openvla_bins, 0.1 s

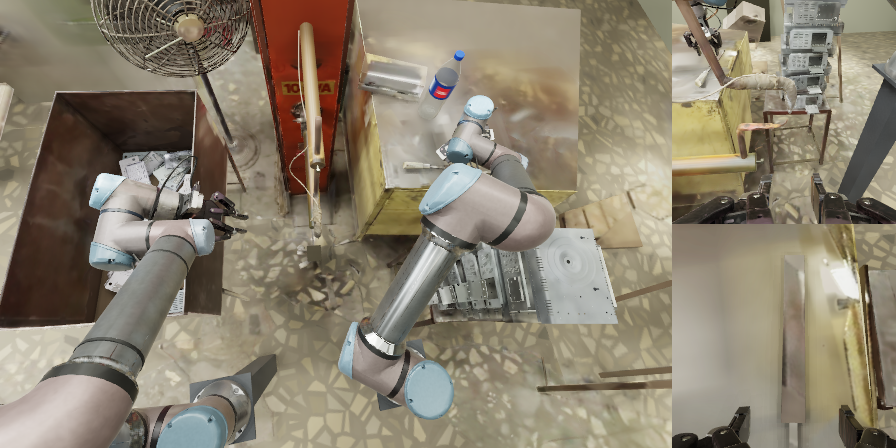R 455 -244 1160, 12 31 94, 0 95 -31, 73. L -255 1 816, 71 22 67, -1 95 -31, 34. Camera 1050, 8 -30 -95

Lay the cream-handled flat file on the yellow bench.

129 127 124 128 128 128 250 128 128 128 128 128 128 100
